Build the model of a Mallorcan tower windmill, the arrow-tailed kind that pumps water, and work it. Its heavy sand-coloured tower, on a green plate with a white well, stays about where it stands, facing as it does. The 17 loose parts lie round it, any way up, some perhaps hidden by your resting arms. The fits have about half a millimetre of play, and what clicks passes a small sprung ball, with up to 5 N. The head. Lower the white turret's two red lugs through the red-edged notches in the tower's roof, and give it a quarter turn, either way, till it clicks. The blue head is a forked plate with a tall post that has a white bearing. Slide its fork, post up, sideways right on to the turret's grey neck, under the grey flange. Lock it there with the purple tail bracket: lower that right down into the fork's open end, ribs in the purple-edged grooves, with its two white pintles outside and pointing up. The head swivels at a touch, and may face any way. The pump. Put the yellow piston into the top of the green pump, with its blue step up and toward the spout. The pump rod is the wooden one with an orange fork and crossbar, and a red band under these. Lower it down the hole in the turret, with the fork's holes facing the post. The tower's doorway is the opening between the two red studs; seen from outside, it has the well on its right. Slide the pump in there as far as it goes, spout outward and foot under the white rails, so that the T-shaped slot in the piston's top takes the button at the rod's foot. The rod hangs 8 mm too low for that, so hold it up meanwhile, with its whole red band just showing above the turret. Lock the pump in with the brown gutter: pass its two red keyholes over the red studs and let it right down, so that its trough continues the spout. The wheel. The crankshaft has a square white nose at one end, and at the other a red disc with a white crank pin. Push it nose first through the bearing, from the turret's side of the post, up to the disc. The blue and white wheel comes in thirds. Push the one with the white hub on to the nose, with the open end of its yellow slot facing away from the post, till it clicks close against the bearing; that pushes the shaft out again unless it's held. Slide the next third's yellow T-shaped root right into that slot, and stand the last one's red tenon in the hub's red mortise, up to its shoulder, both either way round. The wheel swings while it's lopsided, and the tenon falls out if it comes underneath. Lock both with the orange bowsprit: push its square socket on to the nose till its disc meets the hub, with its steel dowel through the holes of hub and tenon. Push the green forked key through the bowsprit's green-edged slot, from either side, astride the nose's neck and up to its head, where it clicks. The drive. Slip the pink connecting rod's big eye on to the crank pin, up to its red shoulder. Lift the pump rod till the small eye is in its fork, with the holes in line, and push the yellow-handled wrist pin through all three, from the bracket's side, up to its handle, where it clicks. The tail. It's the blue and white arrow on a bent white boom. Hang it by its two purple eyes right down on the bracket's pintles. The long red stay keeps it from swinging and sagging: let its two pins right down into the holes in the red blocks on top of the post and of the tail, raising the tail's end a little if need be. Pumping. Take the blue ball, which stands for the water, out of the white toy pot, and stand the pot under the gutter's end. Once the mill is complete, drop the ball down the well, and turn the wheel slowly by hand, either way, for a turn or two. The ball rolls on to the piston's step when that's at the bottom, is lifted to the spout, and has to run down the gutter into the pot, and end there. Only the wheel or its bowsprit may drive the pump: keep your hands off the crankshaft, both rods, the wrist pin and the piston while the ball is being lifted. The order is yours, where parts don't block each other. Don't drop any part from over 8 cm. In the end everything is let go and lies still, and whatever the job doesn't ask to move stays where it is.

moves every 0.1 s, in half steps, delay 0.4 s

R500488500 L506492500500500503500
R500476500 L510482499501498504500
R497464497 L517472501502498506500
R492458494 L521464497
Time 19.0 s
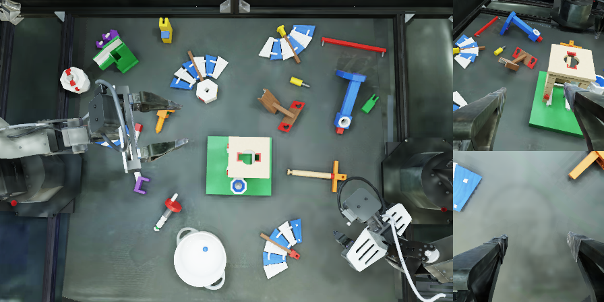C584 R563666226476596512575511565061 L476630277593531518521491403060

R492456494 L523464496503500503500
R492456494 L523462496503498503500
R492456494 L521462497503498503500
R493458492 L520464496500498503500
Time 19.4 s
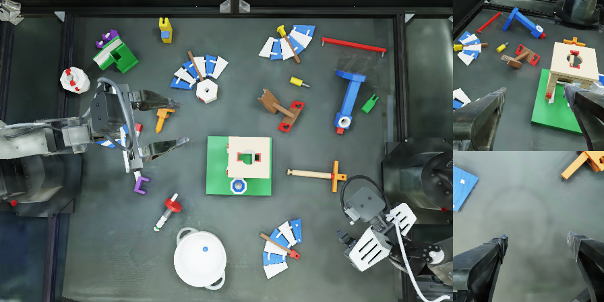C584 R564663227478597513576509564061 L477629278592535519523492403060

R492456494 L519460497500498503500
R491456492 L514458495503498503500
R493456492 L513454494503498503500
R492456494 L513454494
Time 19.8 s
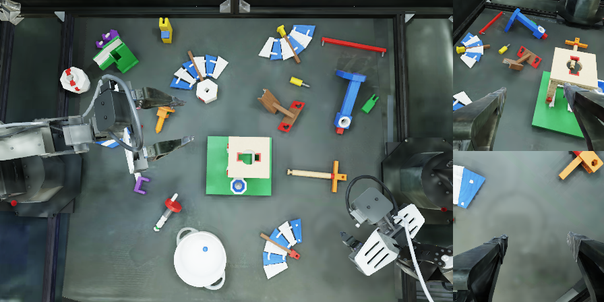C584 R564657227478597513576509564061 L479625278590539521525494403060

R492454494 L513456494501496502500
R493454492 L513454494504496502500
R492454494 L513454494505498503500
R492456494 L514454495505500503500
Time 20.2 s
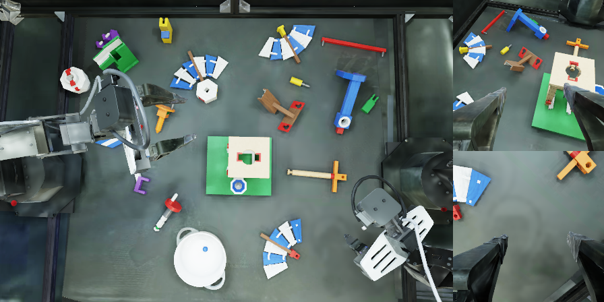C584 R564651227478597513576509564061 L480620278587543523528495404060

R494458500 L510452494503498500500
R494458502500496506500 L506454495500496500500
R495458507500496506500 L503452492500496500500
R494456508501496507500 L502452493501496502500
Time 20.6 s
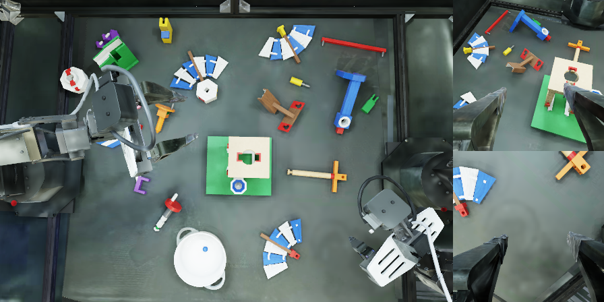C584 R564645227478597513576509564061 L481615278585546525530496405060

R494456508501496507500 L502452493
R492456509501496507500 L503452492500496500500
R494456511501496507500 L502450493500496500500
R492458509501496507500 L503452492501496502500
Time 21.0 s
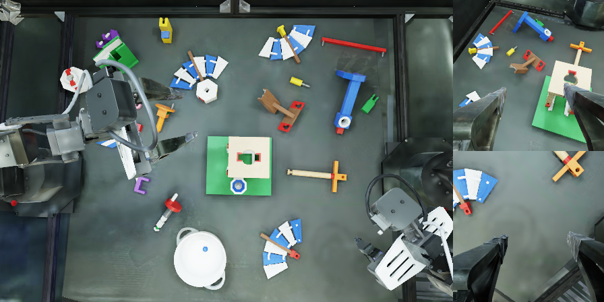C584 R565640229477596514576509565061 L481610277583549528533498406060

R495460510502496506500 L499452493
R494458511502496506500 L496454493500496500500
R495456512501494507500 L495454491
R493456514501496507500 L495452491499496498500
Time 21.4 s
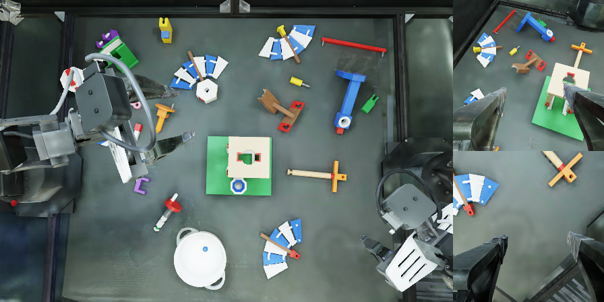C584 R565634231475596515575509566061 L480605277580551530536499407060

R495456515501496507500 L495452491499496498500
R495456512501496507500 L495452491500494500500
R495458512501496507500 L493454492500496500500
R496460511502496506500 L495456491500496500500
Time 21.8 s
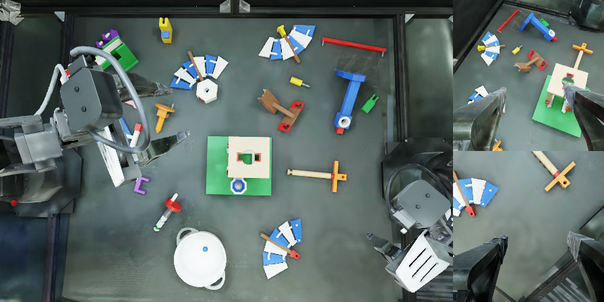C584 R565629233474595516574509567061 L479600276578553532539499408060

R495458512502496506500 L492456494499496498500
R496458514502496506500 L489456491499496498500
R496458514502496506500 L488456492499496498500
R496458514501496507500 L488458492499496498500
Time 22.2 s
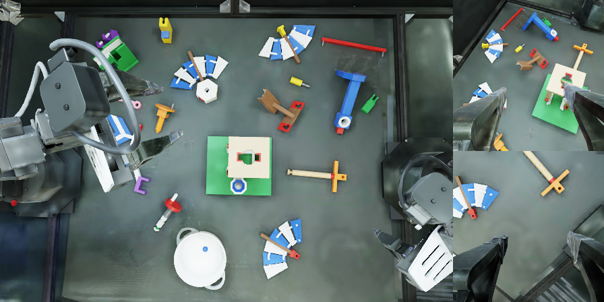C584 R565624236473595517573509568061 L477595275576555535542499409060

R496458514502496509500 L488456492499496498500
R495458515502496509500 L486458493499494498500
R496458514502496506500 L485458495499494498500
R496458514502496506500 L486460493500496500500
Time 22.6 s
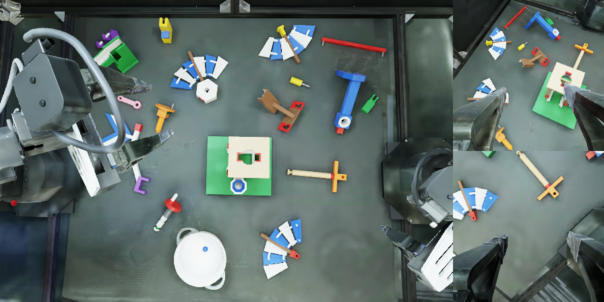C584 R566619238472594519572508569061 L474591274574557536544499410060

R496460514502498506500 L485460495499496498500
R496460514502496506500 L483462493499496498500
R496458514501496507500 L483462493497494500500
R498458515502496509500 L483462493
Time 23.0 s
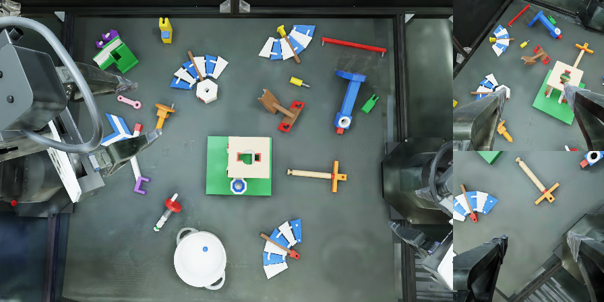C584 R566613241470593520571508570061 L471586273572559537547498412060

R496456517504498507500 L482462494499494498500
R498458515504496507500 L480462496499494498500
R496458517502496506500 L480462496497496500500
R496460514502496506500 L483464496497496500500
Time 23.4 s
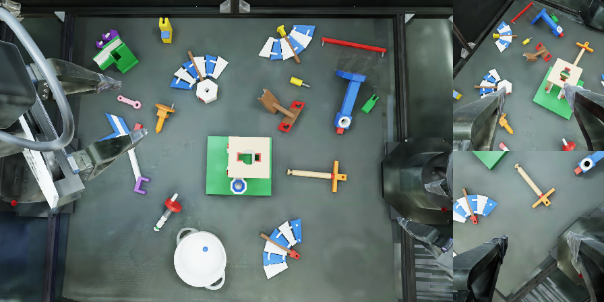C584 R566608244468592521570508571061 L468582272569561538550497413060

R496460514502498506500 L480466496497496500500
R498460513502496506500 L479468494497496500500
R498458515502496506500 L478468493499496498500
R497458518504498507500 L478470493497496500500
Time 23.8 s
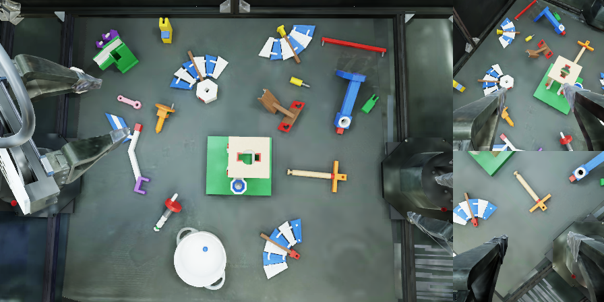C584 R567602246467592522569508572061 L464577272567563539553496415060

R499458517504498507500 L479470494497494500500
R498460515502496506500 L478468496497494500500
R498460515502496506500 L478468496499496498500
R498460515501498507500 L479470497499496498500
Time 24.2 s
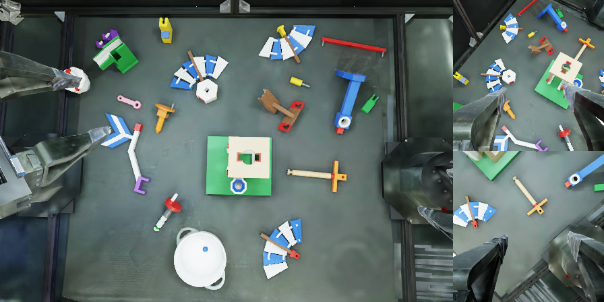C584 R567598248465591523568507573061 L460574271565564540555496416060

R498462513502496506500 L479472497497494500500
R498462515502496506500 L478472496497494500500
R499460517502496506500 L478474496497496500500
R498460515502498506500 L476474497497496500500
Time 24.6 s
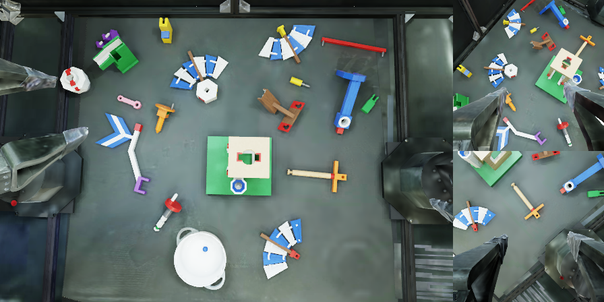C584 R567592251464590524567507574061 L456571270563566540557495418060

R499460514502498506500 L476474497497494500500
R498462513504496505500 L476474497497494500500
R498462515505496506500 L475476495496496501500
R495464515504498505500 L476478497496496501500
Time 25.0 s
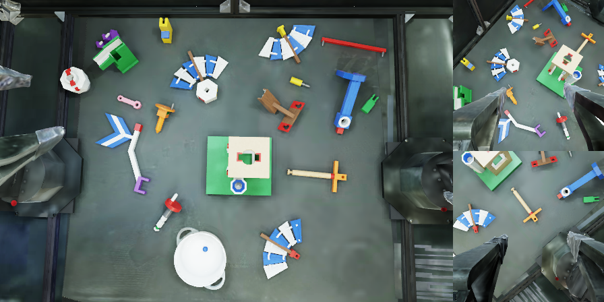C584 R568586255461589525566508575061 L451567270561568540559494420060

R498464515504498505500 L478478496496496501500
R498462515504498505500 L478480496496496501500
R496462514504496505500 L476480494496496501500
R496464514504496505500 L475480495497496500500
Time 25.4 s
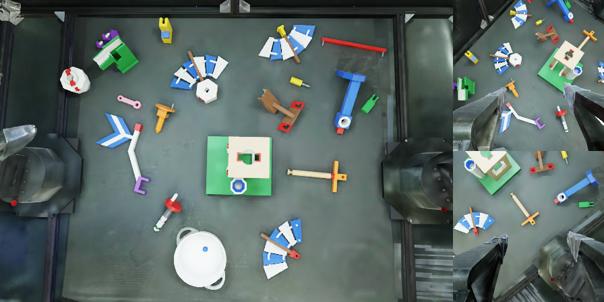C584 R568581257459588526564507576061 L446565269559570540562493422060

R498464515504496505500 L475482495496496501500
R499462514502496506500 L476482497496494501500
R498462515502498506500 L475482498496494501500
R496464514 L476482497
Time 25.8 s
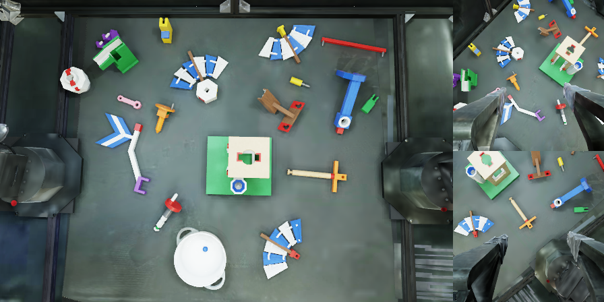C584 R568576260458587527563506577061 L441562268557572539563491423060

R498464513504496505500 L476482497496496501500
R498464513504496505500 L475484495496496501500
R499464514504496505500 L473486497496496501500
R498464515504496505500 L473486497496496501500
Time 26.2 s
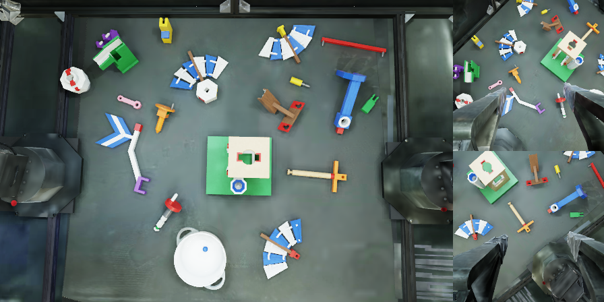C584 R569570262456585528563507577061 L436560268555574538565490425060

R498464515 L475486498496496501500
R496464514503496503500 L475486498495494504500
R496464514502496506500 L475486498495494504500
R498466513502498506500 L476488497497496503500
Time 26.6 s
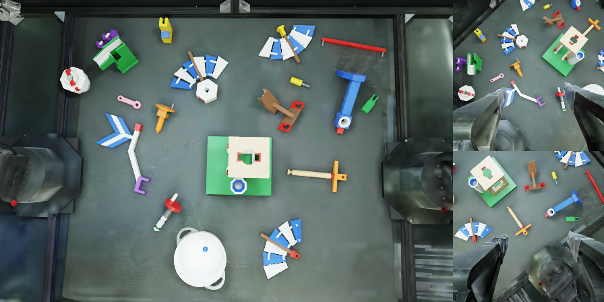C584 R569565265455584529561506579061 L430558267553576537567489426060

R499466511502496506500 L489492496
R496470511503496503500 L499496498
R496472511 L504496499
R497474508503496503500 L504496502
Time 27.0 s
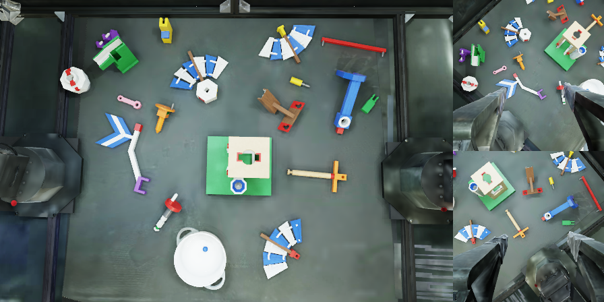C584 R570560268453583530561506579061 L425556267551578536569488429060

R498478507504496505500 L506496500
R497480505504496505500 L506498500
R497480505 L506500500
R495480507 L504500499
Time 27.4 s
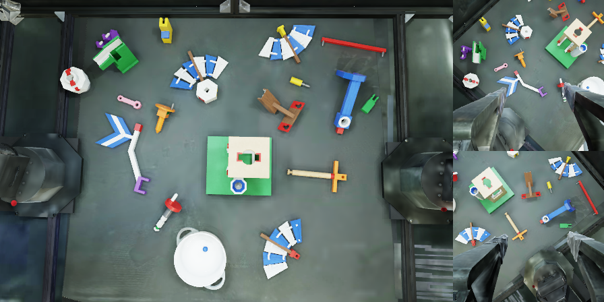C584 R570556270453583530560506580061 L424556267551579536569488428060

R495482507 L504500499
R497484505
R497484503
R497486503503496503500
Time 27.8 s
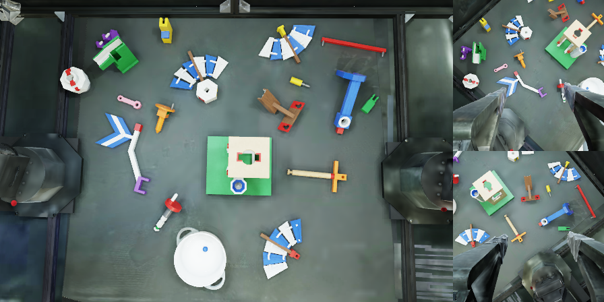C584 R570554271451582530559505580061 L424556267551578536569488429060

R495486504503496503500
R495486504
R495486504
R497488503
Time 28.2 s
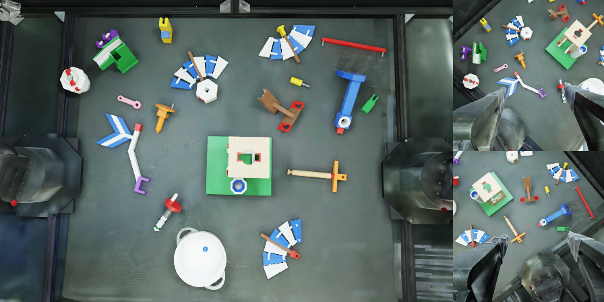C584 R570552272451582530559505580061 L425556267551578536569488429060

R497488503503496503500
R497488503503496503500
R495486504
R495488504
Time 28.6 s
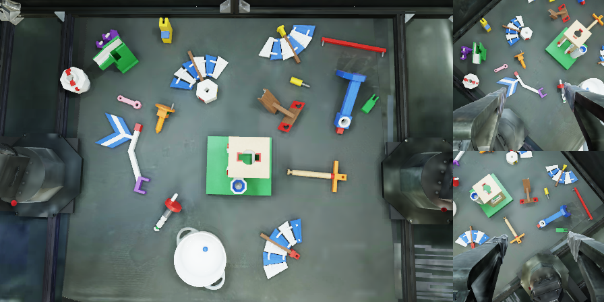C584 R570550273451582531559505580061 L425556267551578536569488429060

R495488504
R496490501
R496492498
R496494498
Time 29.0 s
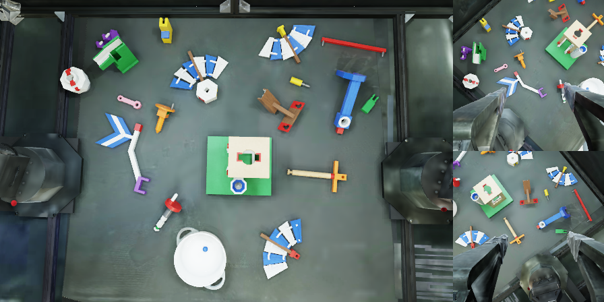C584 R570549273450581531559505581061 L425556267551578536569488429060

R496494498
R496494498
R496494498
R496496498
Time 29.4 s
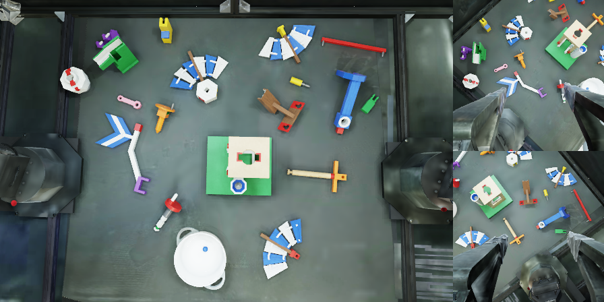C584 R570548274451581531559505581061 L425556267551578536569488429060

R496498498
hold
hold
hold
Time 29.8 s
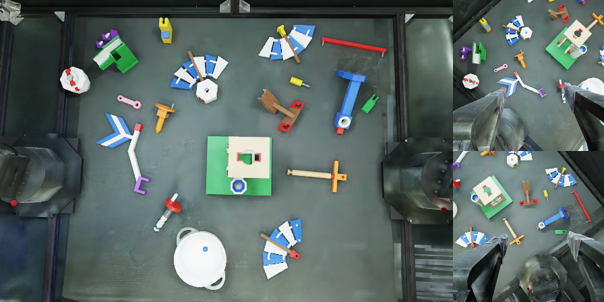C584 R570548274450581531558505581061 L425556267551578536569488429060

hold
L500500500499500498487
L500500500499500498488
L498500501500500500493
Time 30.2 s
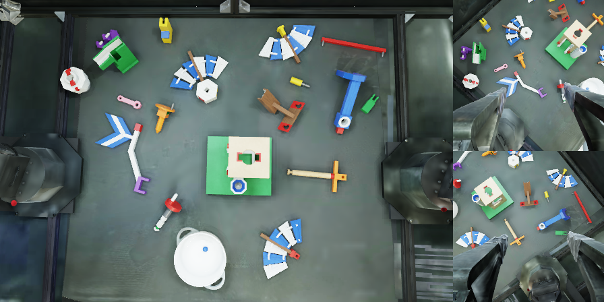C584 R570548274450581531558505581061 L425556267551578536569488429060

hold
hold
hold
hold
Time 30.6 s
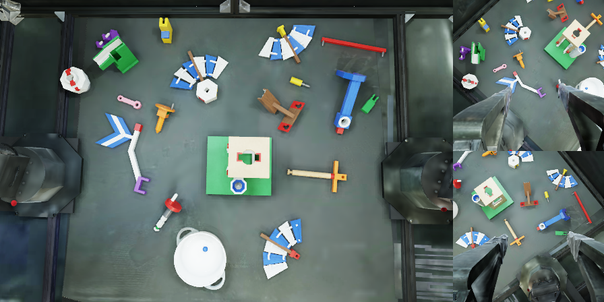C584 R570548274450581531558505581061 L425556267551578535569488429048

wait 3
L501504502501498502500
L508512503501496504500
L519526510501492507500
L531540518501488510500
L542556527499482514500
L546572537499480517500
L545586548496476520500
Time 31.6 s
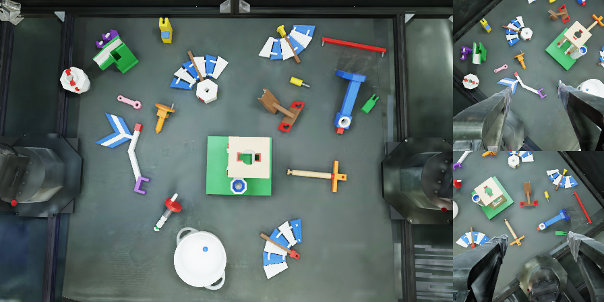C584 R570548274449581531558505582061 L425557268550578537571488430048

L540602561491472521500
L530614574489468520500
L515626585483464520500
L498634589479460516500
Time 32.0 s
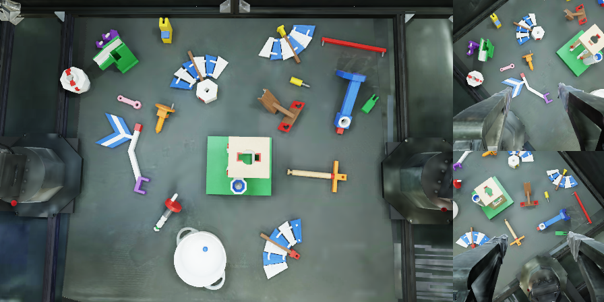C584 R570548274449581531558505582061 L432567274537582542580495440048

L479642592475456514500
L463644588472454511500
L445644580471452507500
L431640570470450502500
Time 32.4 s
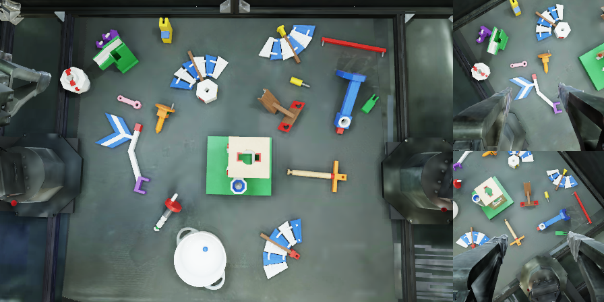C584 R570548274449581531558505582061 L435588289517590541591501459048

L421636555472448501500
L416630541472448498500
L418618524473450494500
L421604513478450493500
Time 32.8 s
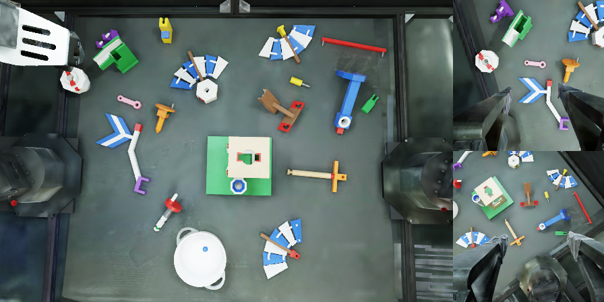C584 R570548274449581531558505582061 L428611303503595530599502483048

L428592502479454491500
L439578494482460492500
L451562490486466493500
L465544488490474495500
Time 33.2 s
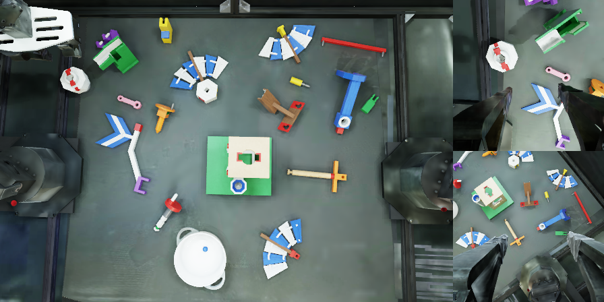C584 R570548274449581531558505582061 L413634311497599513599501514048

L481528490493484495500
L493514492497490497500
L500504494
L502500496
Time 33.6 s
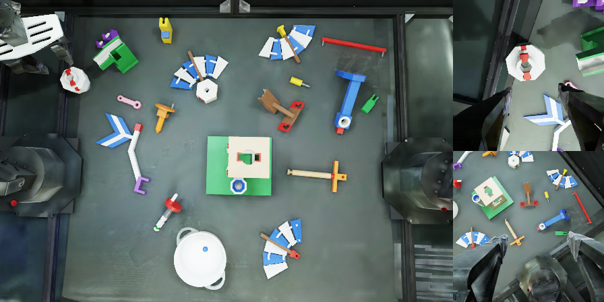C584 R570548274449581531558505582061 L401648310499600502593501538048

L505498496
L503498497
L503498497
L503498497
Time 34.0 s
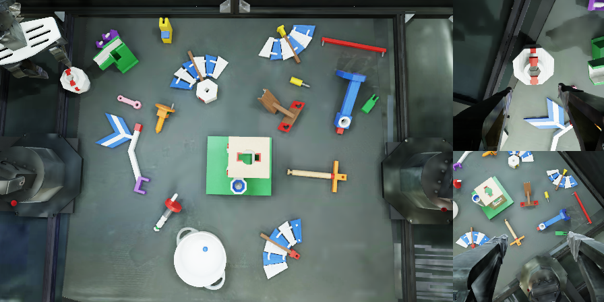C584 R570548274449581531558505582061 L400650310499600501591500541048

L502498496
hold
hold
hold
hold
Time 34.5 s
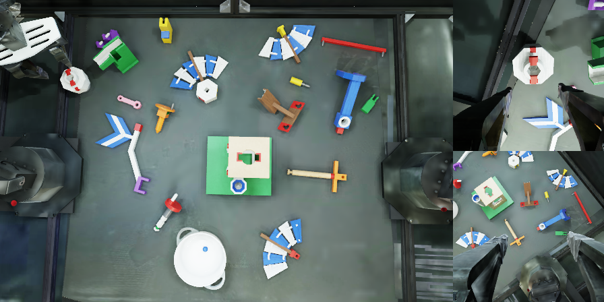C584 R570548274449581531558505582061 L400650310500600501591500542048

L501522502
L500540500
L501544502
L501532502
L501526502
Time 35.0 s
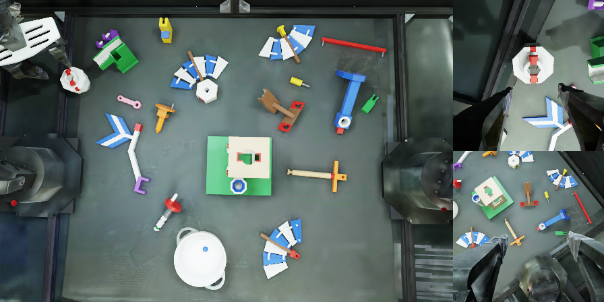C584 R570548274449581531558505582061 L400650310500600501591500542048

L500526500
L502526499
L502524499
L500522500
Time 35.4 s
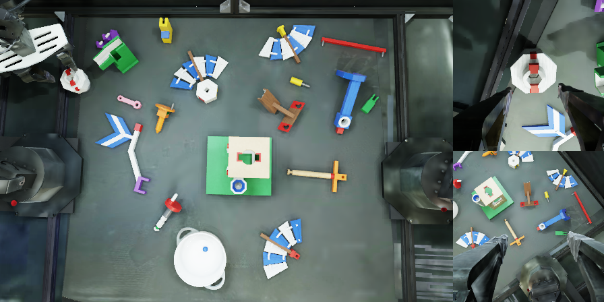C584 R570548274449581531558505582061 L400656310500600501591500542048

L500520500
L499518498
L499516498
L499512498
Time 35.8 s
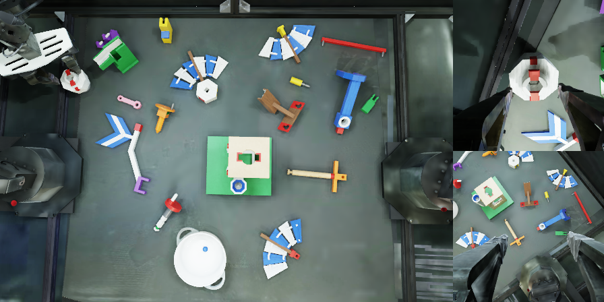C584 R570548274449581531558505582061 L400660310500600501591500542048

L500508500
L500504500
hold
L500502500499500498460
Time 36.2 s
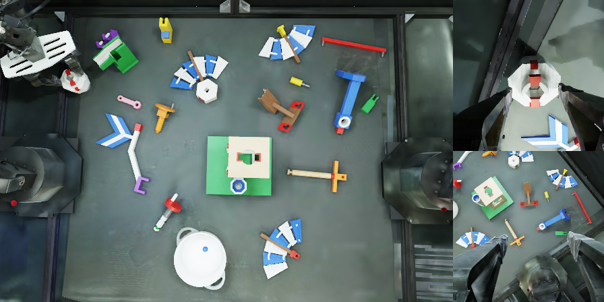C584 R570548274449581531558505582061 L400662310500600501591499542048

L499504498499500498460
L499502498499500498467
L499502498498500501471
L500502500500500500471
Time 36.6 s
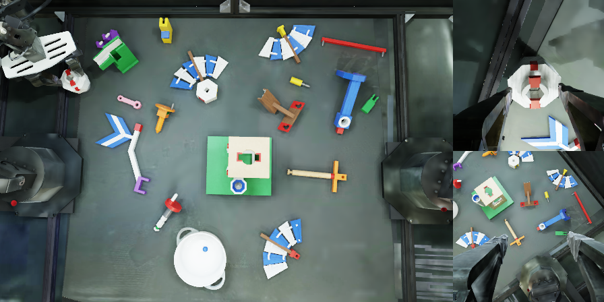C584 R570548274449581531558505582061 L400662310500600501591499542034

L500502500500500500471
hold
hold
hold
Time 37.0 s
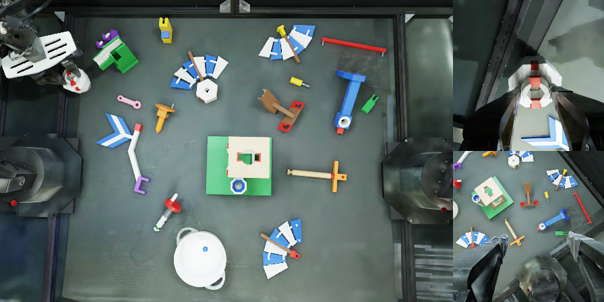C584 R570548274449581531558505582061 L401662310500600501591499542029

hold
R489504499501502504500 L500496500
R477508498499504508500 L498494501
R470512497498504510500 L500490500
R469512498497506508500 L499490498
R469512498498506507500 L500486500
R469514498498506507500 L501482504
R467514499498506507500 L502478506
R470512499498506507500 L504478510
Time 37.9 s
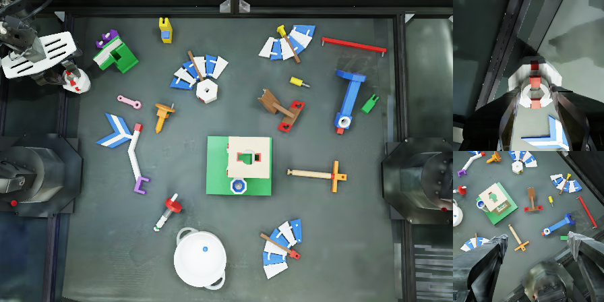C584 R565549273446578531559509580061 L400662309500600500591500542029

R472512498497508508500 L504474510
R472512498497506508500 L504470510
R469512498497506508500 L505466512
R469510498498506510500 L502468511
